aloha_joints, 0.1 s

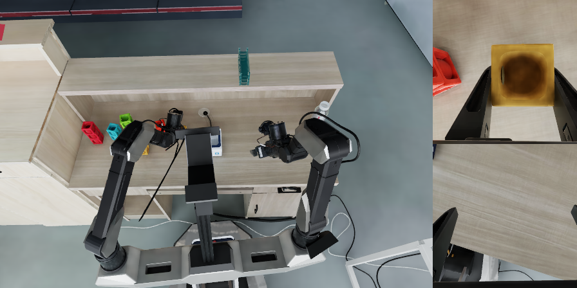R joints 14 95 -26 -30 -2 -1, 326 -256 140, 54 18 -82, 22 -97 -6, 106. L joints -29 138 -85 -17 14 -5, 504 91 53, 62 -18 -76, -27 -96 0, 44. Camera -190 -30 1108, 50 -3 -87, -10 -99 -2
[-0.498, 2.403, -1.487, -0.298, 0.239, -0.083, 0.41, 0.247, 1.658, -0.452, -0.529, -0.030, -0.020, 1.00]

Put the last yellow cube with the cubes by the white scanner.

[-0.477, 2.344, -1.363, -0.371, 0.245, -0.097, 0.28, 0.247, 1.658, -0.452, -0.529, -0.030, -0.020, 1.00]
